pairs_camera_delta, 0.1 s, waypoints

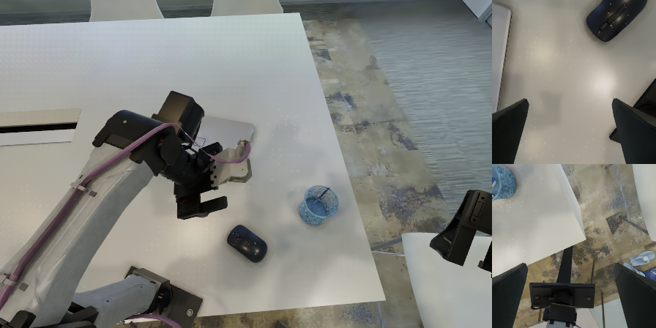R 343 136 377, 16 1 99, 93 33 -15, 87. L -93 69 545, 43 41 80, 12 86 -50, 87. Camera 702, 0 -46 -89

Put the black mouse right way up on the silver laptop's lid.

L: position x=+28 y=+29 z=+15 rotation rx=+1.8 ry=+12.5 rz=+18.7
